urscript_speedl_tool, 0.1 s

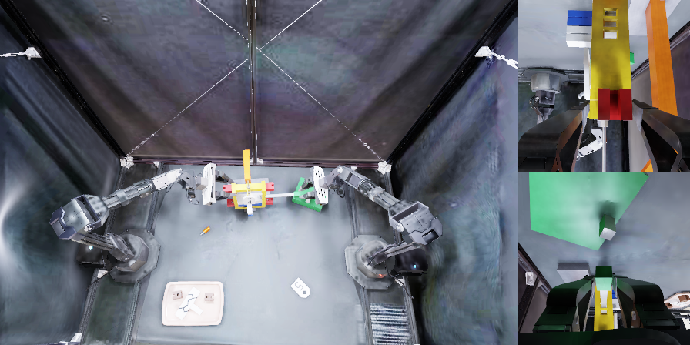R 172 1125 478, -56 83 -3, 6 0 -100, 20. L -97 1038 461, 77 64 5, -6 0 100, 42. Camera 1236, 0 89 45, 100 0 0

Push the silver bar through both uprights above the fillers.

speedl(in_tool([-0.006, -0.004, -0.005, -0.01, -0.03, 0.02]), a=5) # right
rq_move(218) # right
speedl(in_tool([-0.001, -0.002, 0.003, 0.00, 0.00, 0.00]), a=5) # left
rq_move(253) # left
